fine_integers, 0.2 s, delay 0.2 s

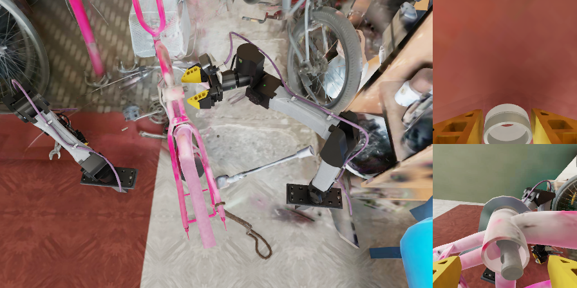R 168 81 588, -36 93 -2, 93 36 -1, 65. L 177 652 19, 1 0 -100, 71 -70 1, 33. Camera -264 -29 1221, 40 2 -92, 9 -100 2
16810,8069,58815,-9496,-13666,-9149,6488,17694,65189,1908,28919,12073,110,3303

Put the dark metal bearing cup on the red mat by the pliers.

16810,8067,58785,-9485,-13653,-9162,6180,17482,64887,1877,28891,12031,-23,0
